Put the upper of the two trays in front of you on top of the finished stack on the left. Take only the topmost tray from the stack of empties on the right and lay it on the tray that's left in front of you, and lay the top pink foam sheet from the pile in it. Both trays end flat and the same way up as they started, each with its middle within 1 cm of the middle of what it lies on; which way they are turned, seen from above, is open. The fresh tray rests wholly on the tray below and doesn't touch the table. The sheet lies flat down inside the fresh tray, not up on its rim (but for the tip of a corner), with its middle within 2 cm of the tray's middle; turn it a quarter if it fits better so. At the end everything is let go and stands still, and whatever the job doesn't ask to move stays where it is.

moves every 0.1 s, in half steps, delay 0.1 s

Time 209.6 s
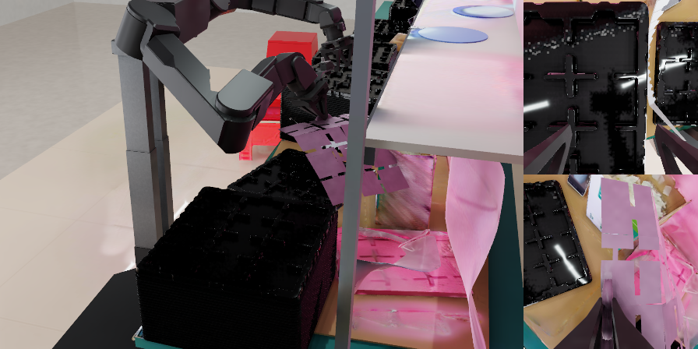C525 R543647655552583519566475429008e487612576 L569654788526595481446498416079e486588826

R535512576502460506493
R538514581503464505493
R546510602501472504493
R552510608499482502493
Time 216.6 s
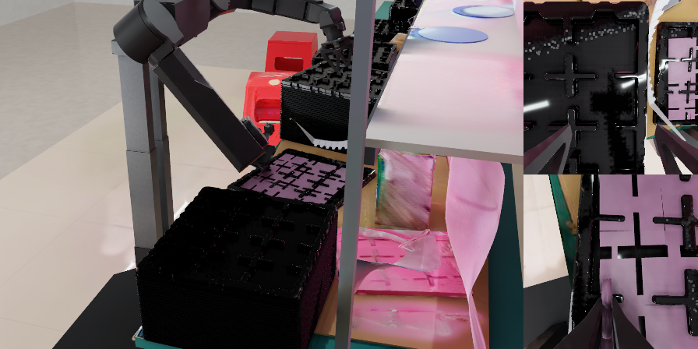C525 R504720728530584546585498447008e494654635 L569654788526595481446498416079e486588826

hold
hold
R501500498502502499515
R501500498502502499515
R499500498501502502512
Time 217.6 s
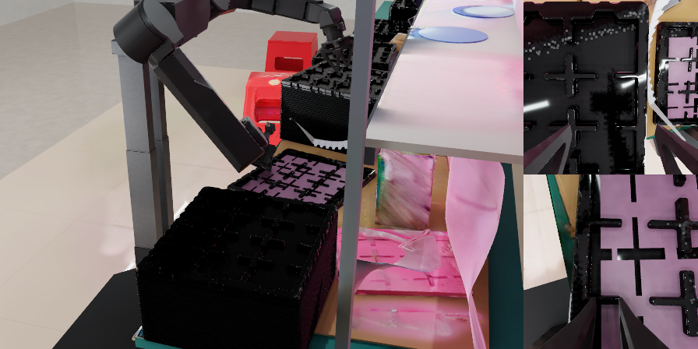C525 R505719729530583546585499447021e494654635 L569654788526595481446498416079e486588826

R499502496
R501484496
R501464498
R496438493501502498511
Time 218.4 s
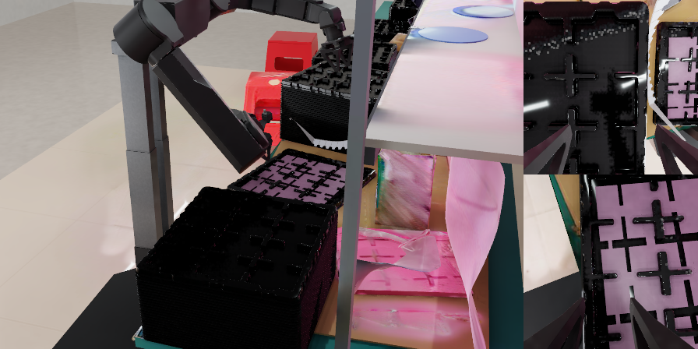C525 R500704721534585541578499437056e495653630 L569654788526595481446498416079e486588826

R442416445502510499531e497494468
R451436457504510501532
R453454473502500501518
R481472484501500498508
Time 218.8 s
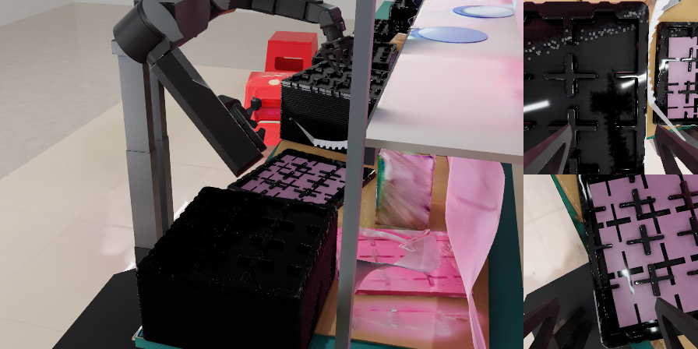C525 R490691712536585539572501431098e494652625 L569654788526595481446498416079e486588826

R498488494
R507498494
R507498496
R507498496
R507498496
R507498496
R507498496
R507498496
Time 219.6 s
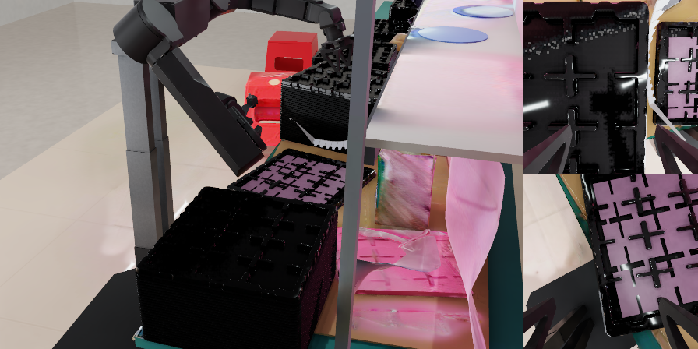C525 R489690711536584540573501431099e494652625 L569654788526595481446498416079e486588826

R506498498
hold
hold
hold
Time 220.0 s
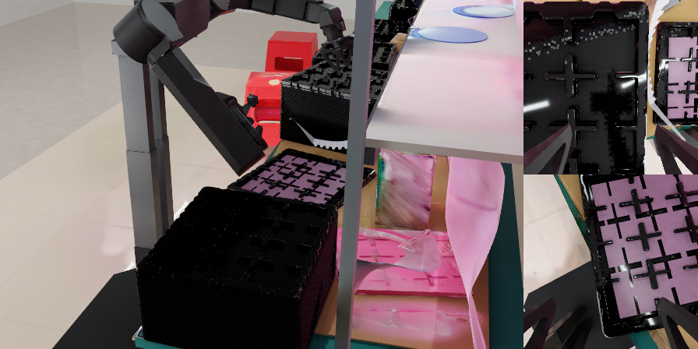C525 R490690711537584540573500431099e495651624 L569654788526595481446498416079e486588826

hold
hold
hold
hold
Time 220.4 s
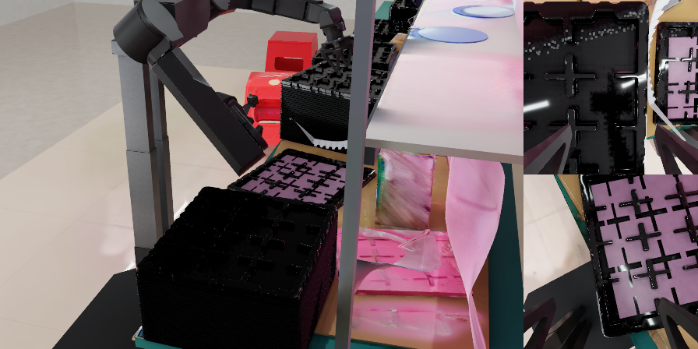C525 R490690711537584540573500432099e495651624 L569654788526595481446498416079e486588826

hold
hold
hold
hold
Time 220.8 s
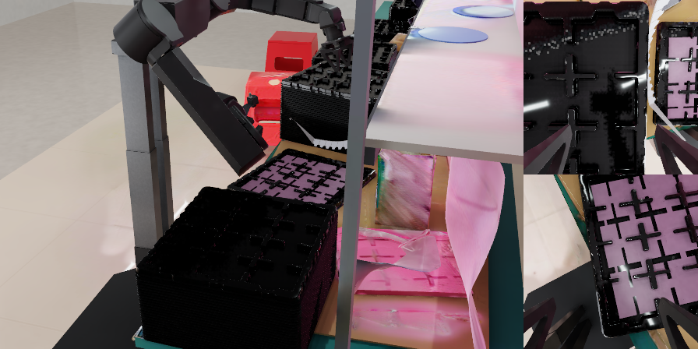C525 R490690711537584540573500432099e495651624 L569654788526595481446498416079e486588826

hold
hold
hold
hold
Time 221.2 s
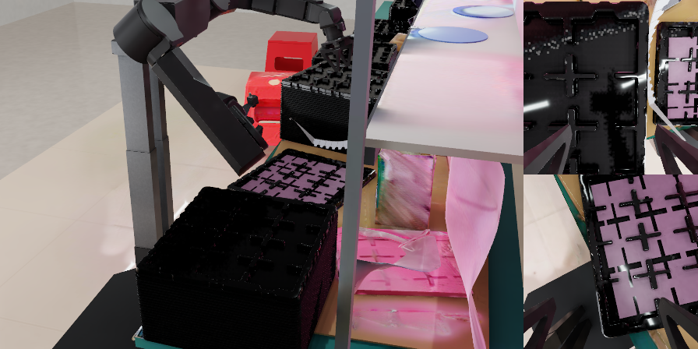C525 R490690711537584540573500432099e495651624 L569654788526595481446498416079e486588826

done
